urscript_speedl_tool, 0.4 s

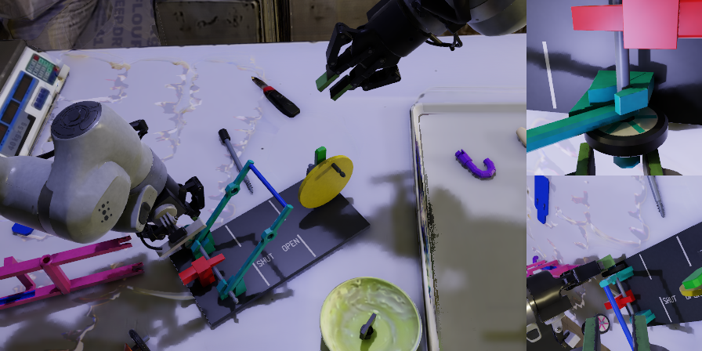R 52 567 627, -71 70 -3, 71 71 -1, 23. L -210 791 530, 21 97 14, -82 25 -52, 34. Camera 846, -7 78 63, 100 9 0

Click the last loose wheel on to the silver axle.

speedl(in_tool([0.000, 0.000, 0.000, 0.00, 0.00, 0.00]), a=5) # right
rq_move(186) # right
speedl(in_tool([0.000, -0.002, -0.089, 0.00, 0.01, 0.00]), a=5) # left
rq_move(158) # left
